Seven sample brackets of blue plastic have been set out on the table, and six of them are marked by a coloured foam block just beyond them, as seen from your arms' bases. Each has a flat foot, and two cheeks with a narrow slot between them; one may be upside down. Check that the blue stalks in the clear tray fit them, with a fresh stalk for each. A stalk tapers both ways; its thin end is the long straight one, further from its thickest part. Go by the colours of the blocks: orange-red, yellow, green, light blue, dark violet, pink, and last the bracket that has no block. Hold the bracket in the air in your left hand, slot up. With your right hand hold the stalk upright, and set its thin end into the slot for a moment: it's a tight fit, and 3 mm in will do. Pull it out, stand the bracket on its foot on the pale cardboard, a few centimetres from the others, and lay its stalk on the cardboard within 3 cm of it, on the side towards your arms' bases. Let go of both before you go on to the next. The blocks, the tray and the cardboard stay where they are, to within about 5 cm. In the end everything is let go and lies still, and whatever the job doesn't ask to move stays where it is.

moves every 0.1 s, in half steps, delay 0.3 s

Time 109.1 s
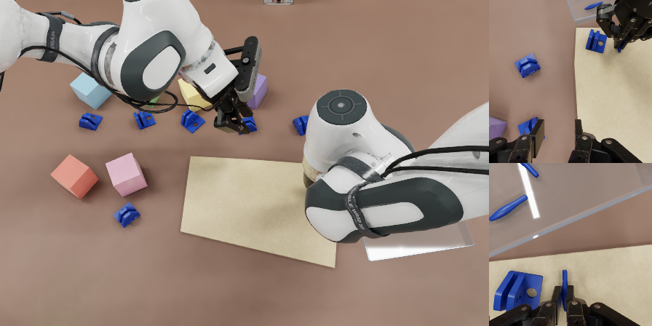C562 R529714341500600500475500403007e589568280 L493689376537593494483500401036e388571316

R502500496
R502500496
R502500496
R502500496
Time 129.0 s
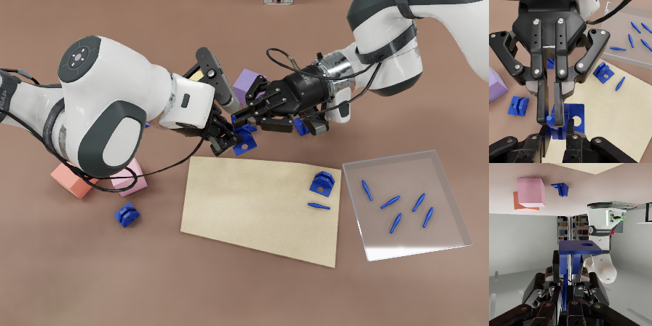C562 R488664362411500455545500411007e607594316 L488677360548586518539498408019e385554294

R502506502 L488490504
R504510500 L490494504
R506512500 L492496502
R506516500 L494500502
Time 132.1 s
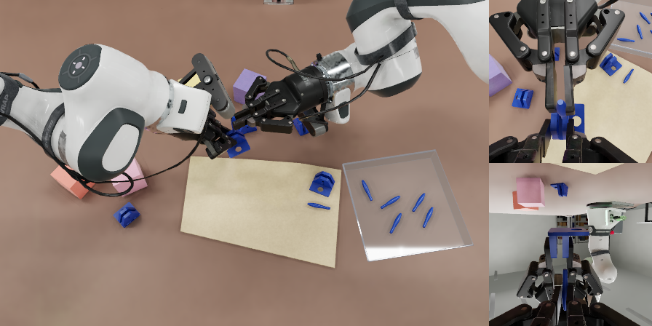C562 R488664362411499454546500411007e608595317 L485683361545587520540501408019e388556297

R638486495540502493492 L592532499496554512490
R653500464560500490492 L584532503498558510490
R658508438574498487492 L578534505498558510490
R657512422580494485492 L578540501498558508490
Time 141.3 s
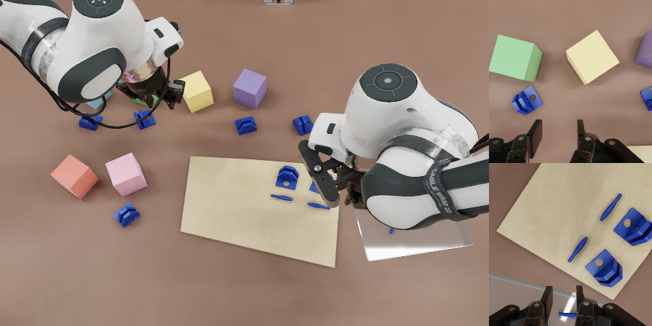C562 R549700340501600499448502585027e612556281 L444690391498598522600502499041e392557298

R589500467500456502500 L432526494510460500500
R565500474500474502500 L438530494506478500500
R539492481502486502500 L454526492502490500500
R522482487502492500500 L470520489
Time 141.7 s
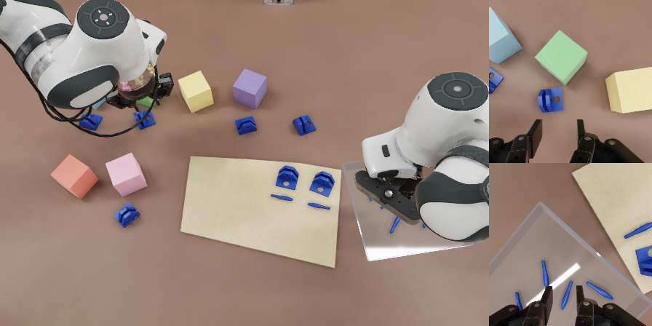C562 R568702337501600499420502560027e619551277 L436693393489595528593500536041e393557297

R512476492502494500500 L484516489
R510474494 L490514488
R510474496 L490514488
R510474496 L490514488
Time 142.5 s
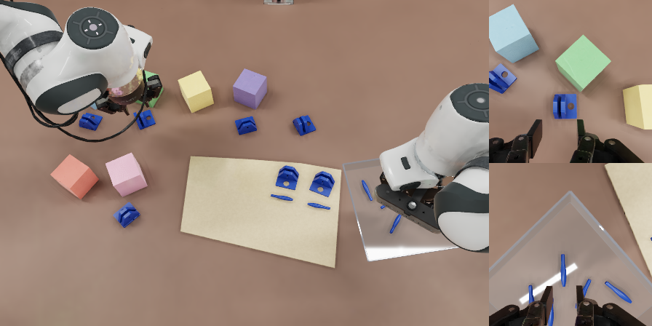C562 R572703335501600500417500555027e621550275 L431695392488595529592500540041e393557297

L496498504
R498506500
R496506502
R496506502
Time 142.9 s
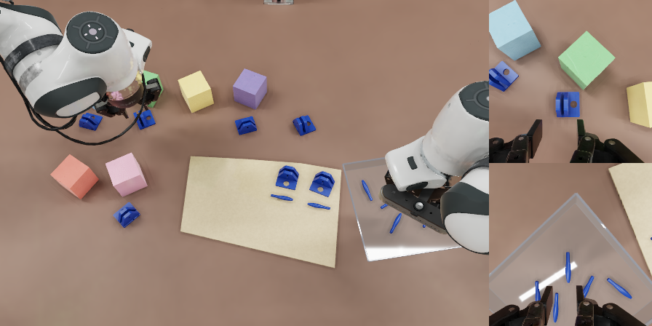C562 R573700334501600500416501555027e622549272 L430696391488595529592500540041e393557297

R496506502
R496506502
R496506502
R496506502
R496506502
R496506502
R496506502
R496506502
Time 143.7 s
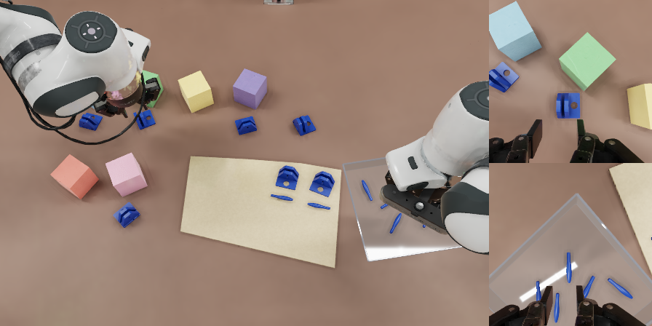C562 R573701334501600500417501555027e622549272 L430696391488595529592500540041e393557297

R496504504
R496502506
R496500506
R498500504
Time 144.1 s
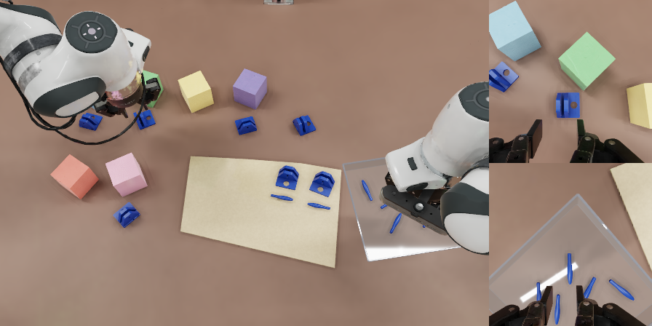C562 R573701334501600500417501555027e622549272 L430696391488595529592500540041e393557297

hold
hold
hold
R494524496 L498520508
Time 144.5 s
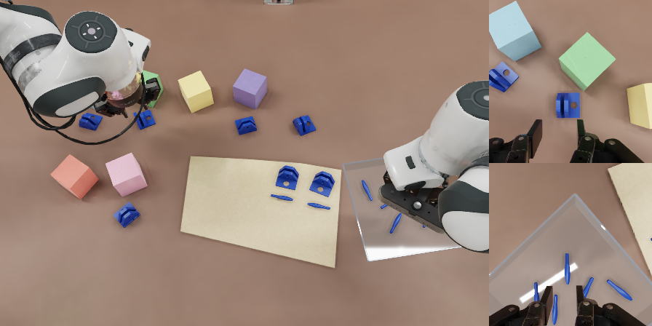C562 R572701334501600499417501555027e621550273 L430696391488595529592500540041e393557298

R486548491500498500500 L497540516500498500500
R486548491 L497540516
R488554492 L499556522
R490548496 L499560526500496500500
R490540500 L499558526
R492530500 L501554524
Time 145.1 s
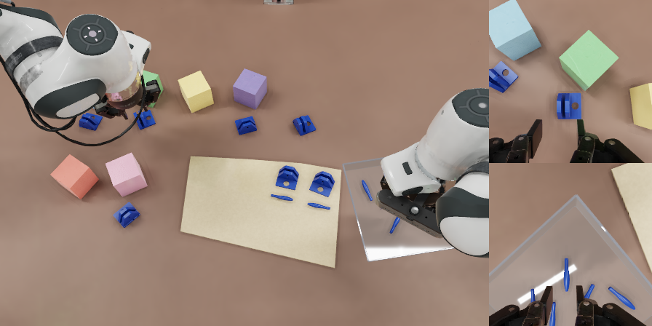C562 R571707333500600498415501553027e620551277 L429699392488595528592500539041e394559300

R492522500 L501548522
R494514500 L501540518
R496508502 L501528514
R496506500 L500524512
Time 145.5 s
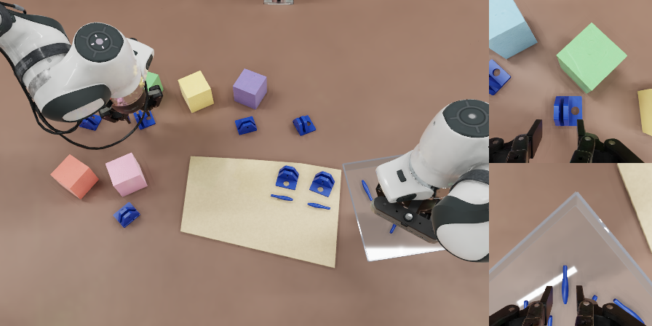C562 R571712333500600498415501553027e618554282 L429706394488595527592500540041e396563304

R498508500 L500524510
R498508498 L500522508
R498508498 L500522506
R498510496 L500524506
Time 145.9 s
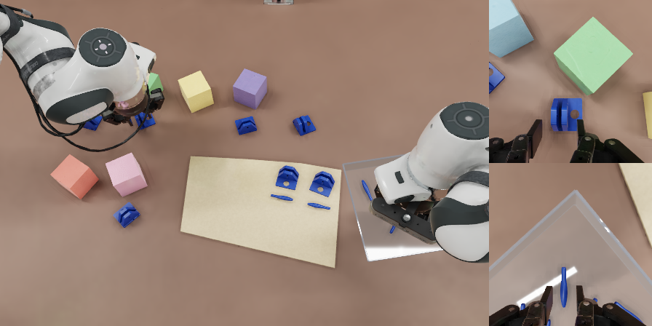C562 R571713333500600498415501553027e618555284 L429709395488596527592500540041e397565306

R498508496 L500520506
R498508496 L500516508
R498506498 L502512508
R498504498 L502508508
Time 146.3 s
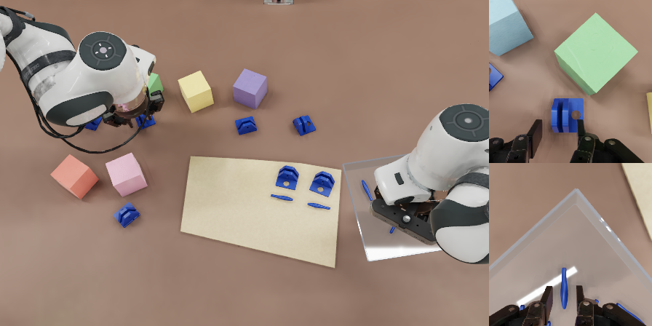C562 R571715333500600498415501553027e617555284 L428711394488596527592500540041e397565307

R498504498 L504508508
R498504498 L504508508
R498504496 L504508506
R498504496 L504508504
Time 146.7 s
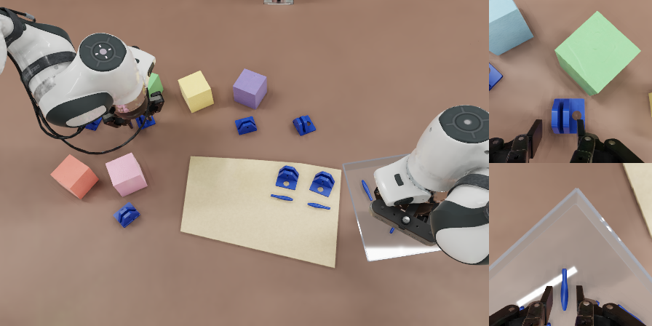C562 R571715333500600498415501553027e617556285 L428712395488596527592500540041e397566307

R500504496 L502506502
R500504496
R500504496
R500504496 L498496500
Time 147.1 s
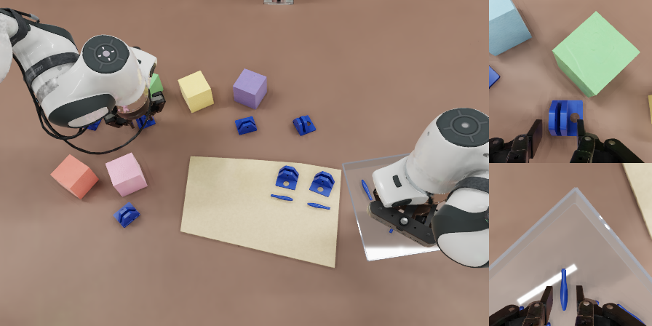C562 R571715333501600500416501554027e617556284 L429713395487595528591500541041e398567308

R500504496 L498496500
R500504496
R500504496
R500504496
R500504496
R500504496
R500504496
R500504496
R500504496
R500504496
R500504496
R500504496
R500504496
R500504496
R500504496
R500504496 L498500496
R500504496 L498500496
R500504496 L500500496
R500504496500500500472 L500500494500500500460
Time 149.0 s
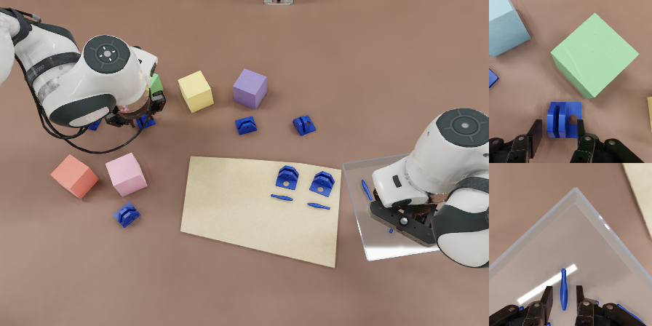C562 R571715333501600500416501554027e616556284 L428713396487595528591500541041e399567308

R500504496500500500472 L500500494500500500460
R500504496500500500473 L500500494500500500460
R506504494498500500487 L500500496500498500475
R506504494498500500492 L500500496500498500482
R506504494498500500492 L500500496500498500482
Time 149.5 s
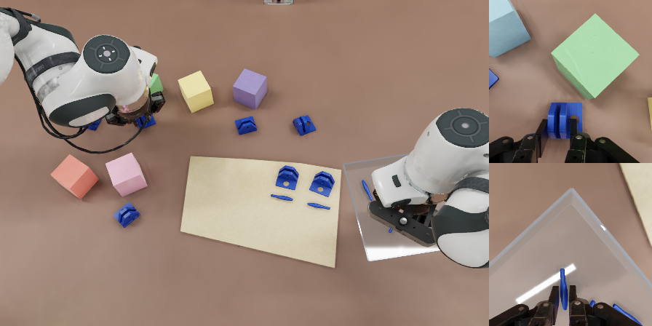C562 R570715333500600500416500554007e616556284 L428713396487595528591500541019e399567308

R506504494498500500492 L500500496500498500482
R506504494
R506504494
R506504494
R506504494
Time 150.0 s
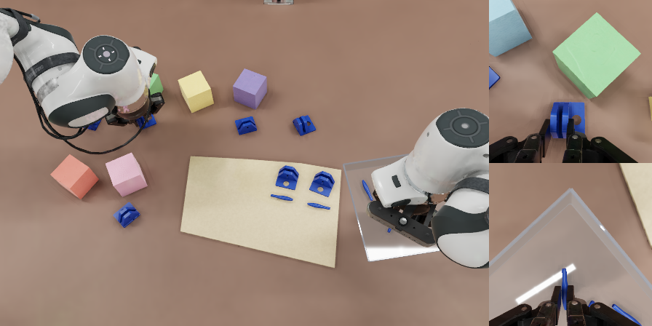C562 R570715333500600500416500554007e616556284 L428713395487595528591500541019e399567308

R506478494 L502484500
R506450494 L502468500
R506414494498518500492 L502438500
R506380496500532500492 L498414498
R506346500502558502492 L502398494496508500490
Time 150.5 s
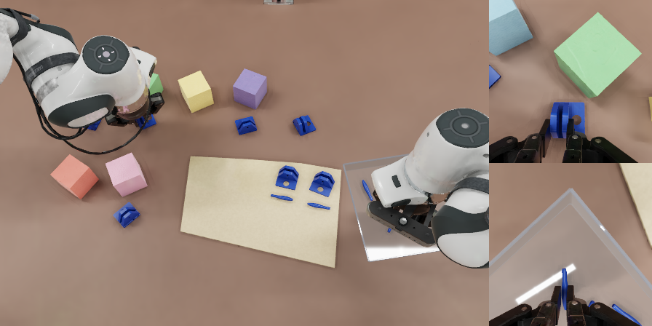C562 R570715333500600500416500554007e617555283 L429712395488595528591499542019e398565306

R506324500502582504492 L505392486494516500490
R500322498489602514492 L523406473490532498490
R494328498479612527492 L539424461488544498490
R472354511467616533492 L554452450488556496490
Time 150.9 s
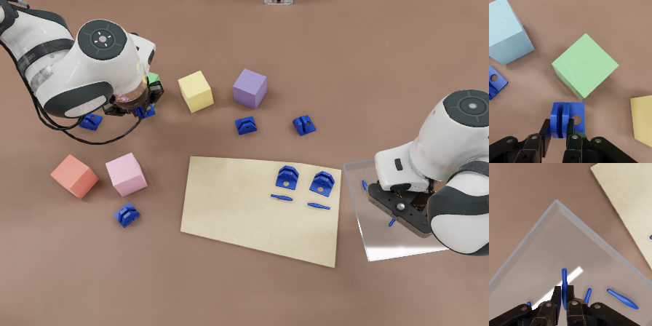C562 R569702333499600496433502574007e621550274 L430699396488595530592500539019e395560301

R453376526459618536492 L564474446488562496490
R429406541447618534492 L568492447490566494490
R412430549439616534492 L570498453492568492490
R402446554429612531492 L569500461496568492490
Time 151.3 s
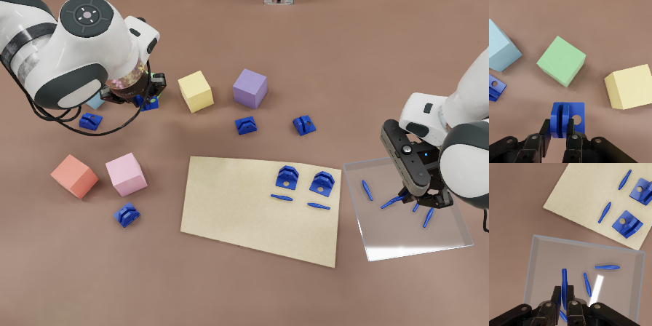C562 R567682333481597488486510599007e626545261 L438688390495596528599501515019e391555294

R396458558421606529492 L565498466498568492490
R394464562411600525492 L565494466500568490490
R392464566407596523492 L565492466502568490490
R390460568399590520492 L565492468506568488490
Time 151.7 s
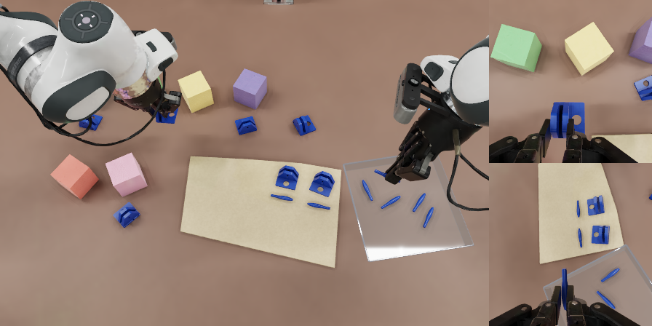C562 R556674338456587477540542581007e626547266 L449688382506597524598499479019e389554293

R390456570395584518492 L565492468508568488490
R388452570390576514492 L569492465510568488490
R389448572386570514492 L571494465512566488490
R385444574382562510492 L579494465513564486490
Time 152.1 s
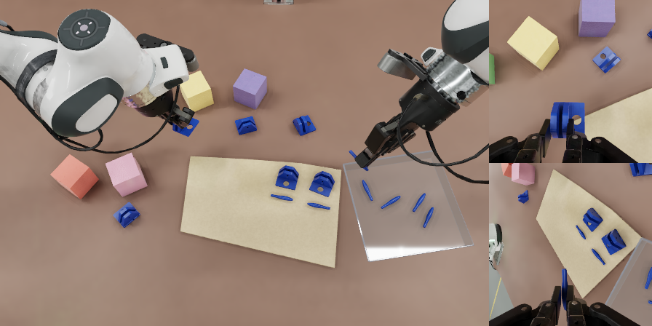C562 R543672344435568465564573523007e623553281 L459688375518596521584496445019e388554293

R383442576378556510492 L585496465513564486490
R379440580376546509492 L585498467513554486490
R373436585374538509492 L583500473511546486490
R371438581382526508492 L571500481508532488490
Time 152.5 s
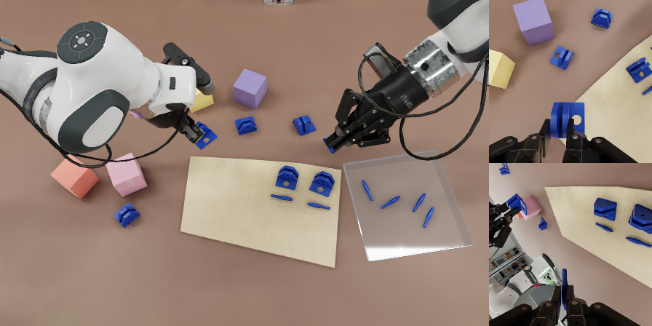C562 R528668352420543458559566454007e621563297 L470686367528594519559498419019e387554293

R369440577392518510492 L562500488506522488490
R374450559418510511492 L552498496504512490490
R380458544438506512492 L546498502502506492490
R393466524464504511492 L536496507502504494490
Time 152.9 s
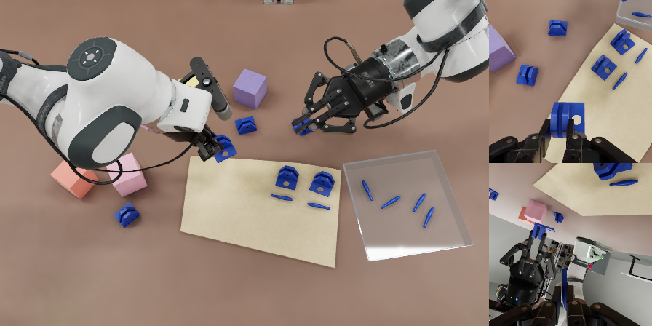C562 R512665361412517455548521415007e617578310 L479686360535592517542500409019e387554294

R404468509482502513492 L530494513502502494490
R420468505494502512492 L525488521502500494490
R434466506500504510492 L521484525502498494490
R446462510500504508492 L519478525500498494490
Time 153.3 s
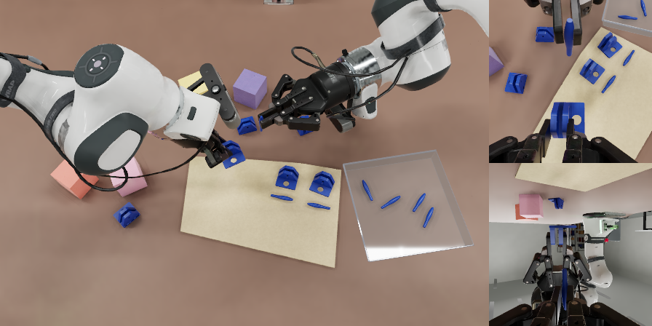C562 R498667363411504454546498411007e612591317 L483686357536592516539501408019e388555295

R454460514502504508492 L521474525500498494490
R465456517500504510492 L519470525
R473456519500506510492 L517468525
R477454519500506510492 L513470524
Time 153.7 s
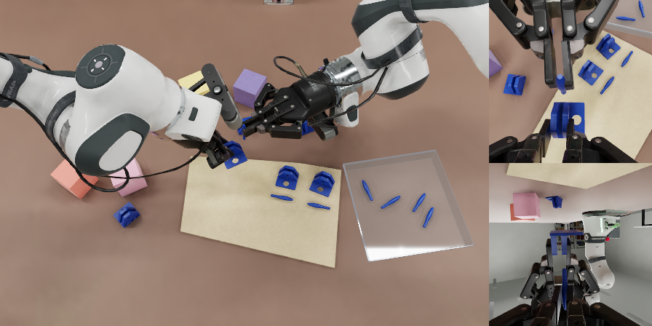C562 R492669361412504453547497412007e609594317 L483685358537592516539501408019e388555295

R479454519500506510492 L511470522
R479454519502504510492 L509474522
R479454519502504510492 L509478520
R483460515502504508492 L509480520
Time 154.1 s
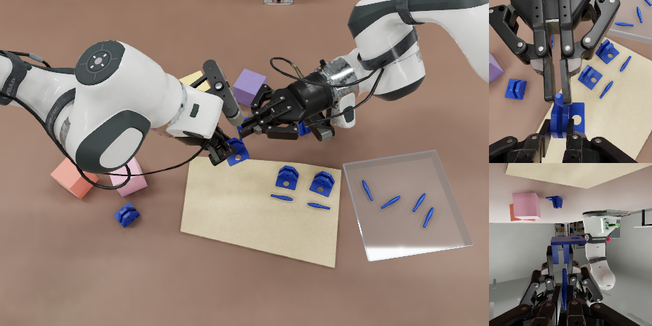C562 R491670361412503454546497411007e609595317 L484683358538591517539501408019e388554294

R488472510502502506492 L509482520
R496486504 L509482520
R502496502 L509482520
L509484518
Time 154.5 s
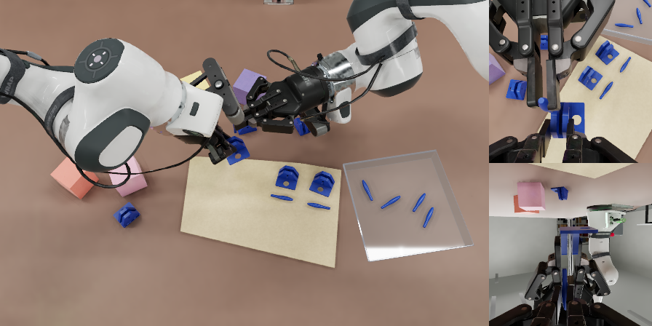C562 R488664363411500455545500411007e608595317 L484683358538591517539501408019e388554294

L506490512
L504496506
hold
hold
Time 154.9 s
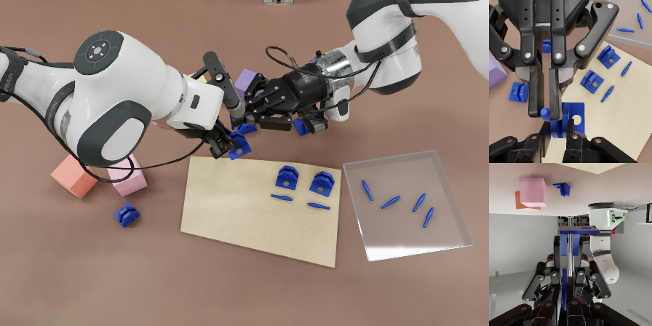C562 R488664363411500455545500411007e608595317 L485680361538591516540500408019e387554294

L500504498
R502500496 L500504498
R502500496
R502500496
R502500496
R502500496
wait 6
L500494504
R500500498 L498486506
L498484508
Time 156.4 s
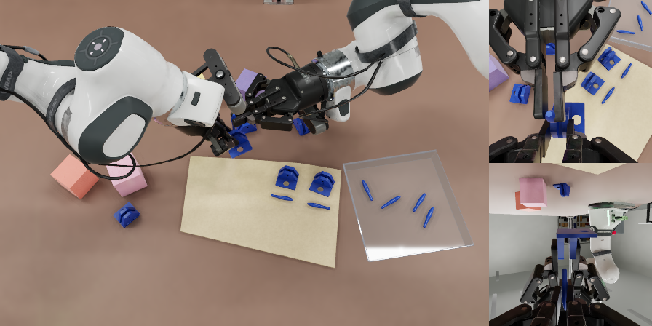C562 R488664363411500455545500411007e609595317 L486680361539591516540499408019e387554294

L498482508
L498482506
L498482506
L500482506
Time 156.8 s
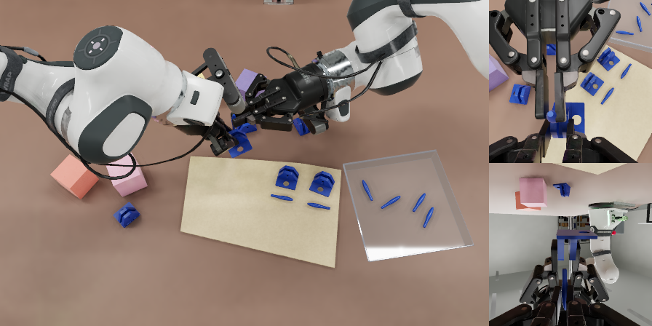C562 R488664363411500455545500411007e609595317 L486680361539591516539499408019e387554294

L498480506
L498478506
L498476508
L496474508
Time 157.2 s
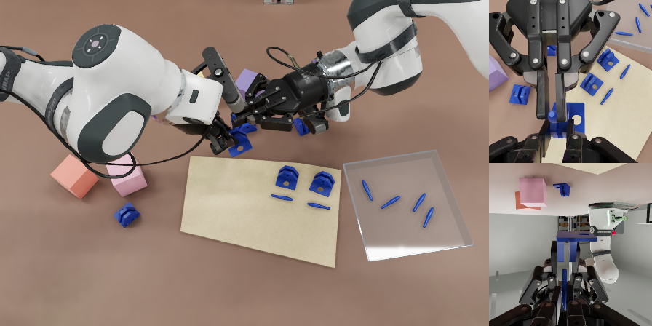C562 R488664363411500455545500411007e609595317 L486679361540591515539498408019e386554294

L496470508
L496470508
L496472508
L494476508
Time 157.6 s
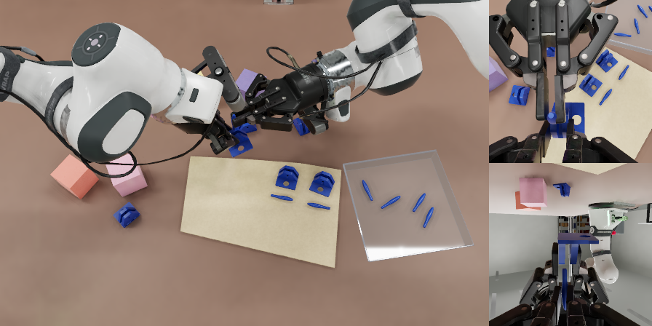C562 R488664363411500455545500411007e609595317 L486678361540590515539498408019e386554294

L494478508
L494480508
L496484506
L498486506
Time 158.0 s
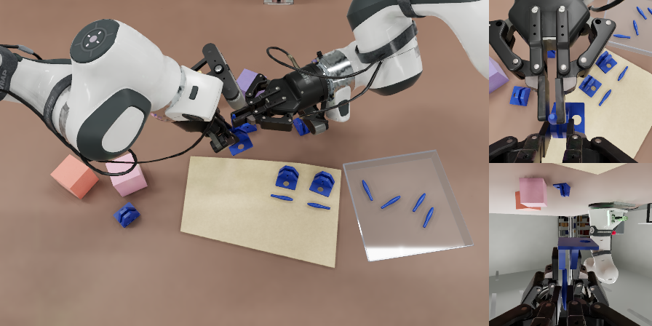C562 R488664363411500455545500411007e609595317 L486677361540590515539498408019e386553293

R502504502 L500490506
R502506502 L500494504
R502506502
R500506502
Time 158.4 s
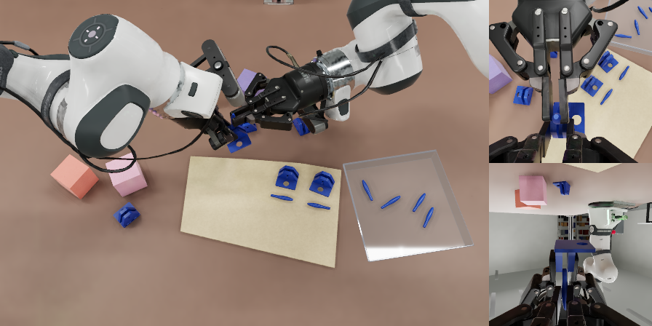C562 R488663363411500455545501411007e609594317 L486675361539591516539500408019e386552291

R500504500 L500504500
R500504500 L500504500
R500504500 L500504500
L500504500
L500504500
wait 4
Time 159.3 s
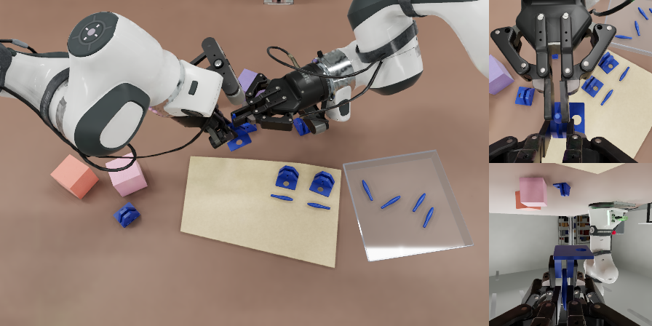C562 R488664363411500455545500411007e609594317 L486674362539591516539500408019e386552291

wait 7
L500504502
L502510502
L502518502
L502526502
R498494500 L502532502
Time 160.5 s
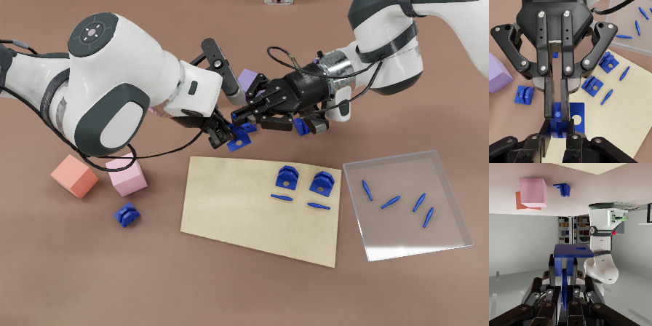C562 R488664363410500456544500410007e609594317 L485675361538591516540499408019e386553291

R498490498 L504534502
R526482507 L512544500504504500490
R557474518 L522550497504510502490
R563472522 L526542493502510502490
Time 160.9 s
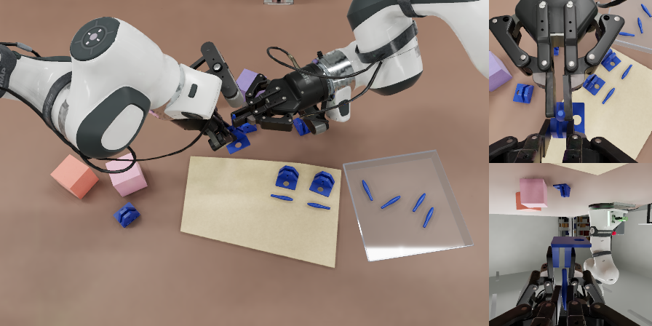C562 R488664363411500455545500411007e609594317 L484679362538591516540499409019e387554294

R580478509500502492492 L532536495502518504490
R592490491499502484492 L538528503502526504490
R599498472499502476492 L538524509502532506490
R575494471499502480492 L532518507502528506490
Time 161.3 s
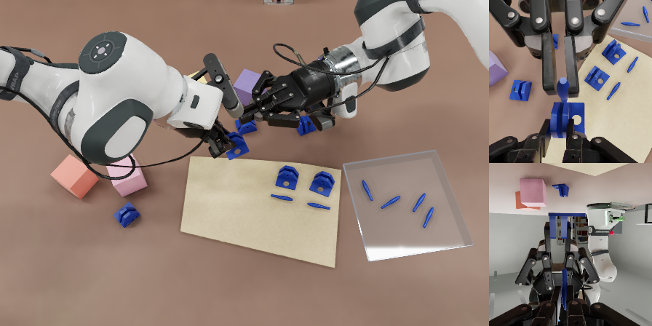C562 R494663365411501455545501411007e611592317 L485686362537592515537500407019e388557299

R575498463499504478492 L528520507500530508490
R574506457501504474492 L528522505500532508490
R582518453501506470492 L528522503500538510490
R567510464501506476492 L526516503500530506490
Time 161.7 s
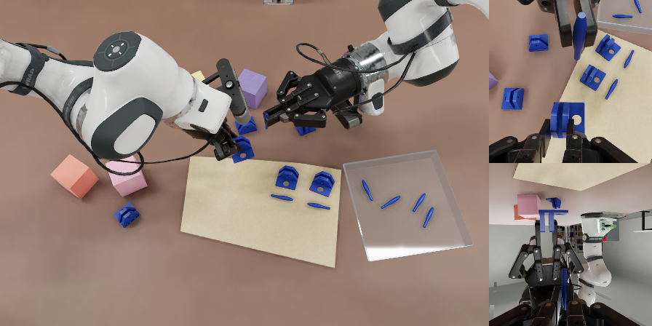C562 R505664362412508454546497411007e615585314 L488689363537592511526501404019e389560303

R571510463501506476492 L528518501500532506490
R575512461501506472492 L526520499500536506490
R579516459501506470492 L526522499500538506490
R580516457503508464492 L528528501498546506490
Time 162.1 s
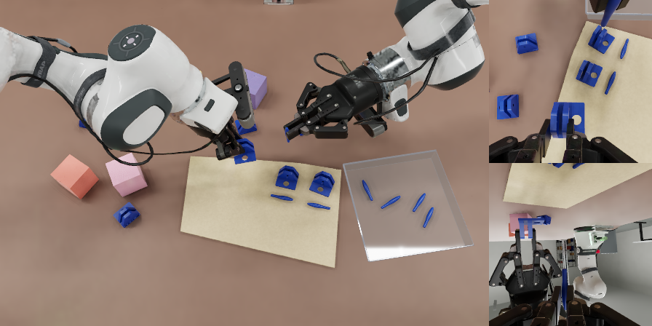C562 R515668357413519455545493411007e617576309 L489693364535594506513501401019e389564308

R578512457503510460492 L526536503498552506490
R557508468504512456492 L524552503498550504490
R535504479504512454492 L524566505496544502490
R518506487506512454492 L522570503496530500490
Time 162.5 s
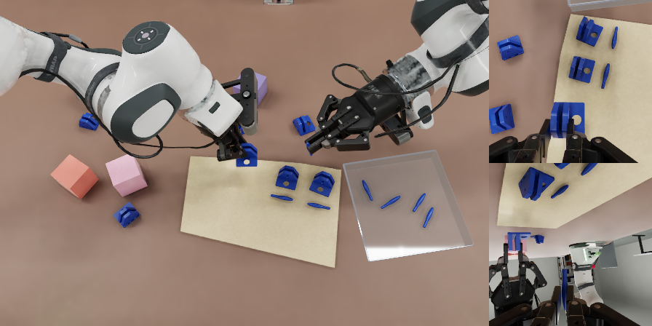C562 R525673351416533456542488410007e619569303 L490697363531595499493501400019e390568313

R506512494506512454492 L518570503498520498490
R504518496506514454492 L514554503500512500490
R506524498506514456492 L514538503502508500490
R508528500506516456492 L514520501504508500490
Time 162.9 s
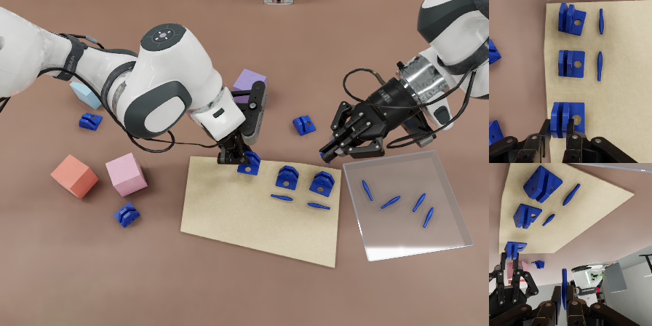C562 R529676349424552461535482408007e619562295 L491707363530595492478499402019e390576320

R510530502506516456492 L516510499506508500490
R510530502508518458492 L514504499506508500490
R508528502508518458492 L512506500506506500490
R508524502511518460492 L512506498506506500490
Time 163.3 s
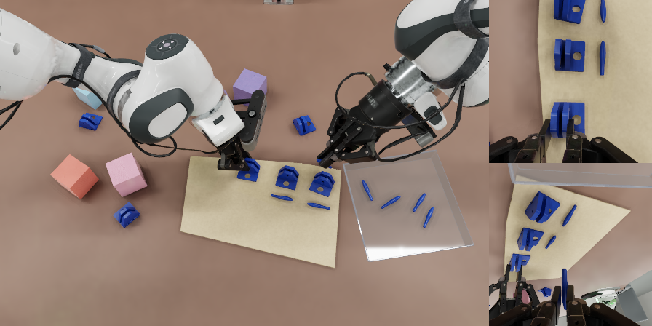C562 R529682349436569466526479406007e615560291 L491712364530595490478497403019e390580323

R508520502511518460492 L512506498506506500490
R508516502511520460492 L512506498506506500490
R508514502513520460492 L510506498504506500490
R508510502513520462492 L510506498504506500490
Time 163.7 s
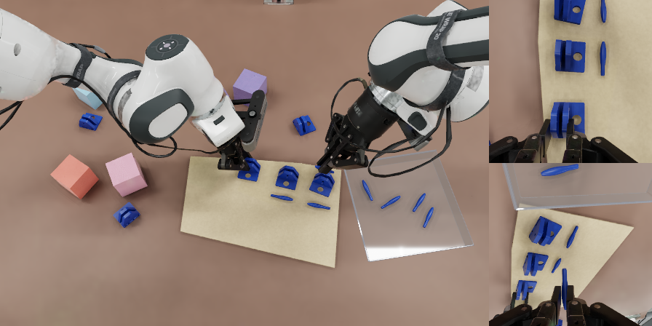C562 R529688349451583474516479404007e611559288 L491712364530595491477498403019e390580323

R506508502515520463492 L510506496504506500490
R506506502515522463492 L508506496502504500517
R506504504517522463492 L508506496502504500517
R482502503517522465492 L500476498500502500517
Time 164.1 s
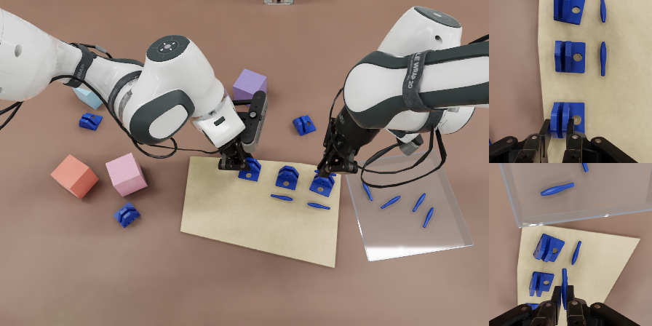C562 R530692349468593482504483402007e607559284 L492712364530595492476499403019e390580323

R458500504517520469492 L494446502500502500510
R450498506513516478492 L490436504
R428504511511514480492 L464424513
R419514517509514480492 L437420520498498500500
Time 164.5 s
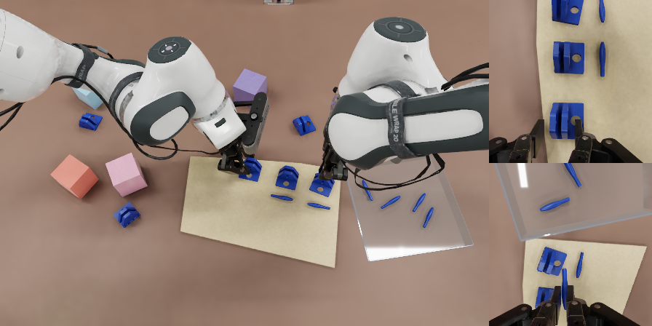C562 R530694348486599492494491401007e602560281 L492711364531595492475500403036e390579322

R407520521511516478492 L417420523
R425522521507512484492 L426438509
R419524519506510488492 L418450505496496500500
R417522521504506494492 L416458503494496500500
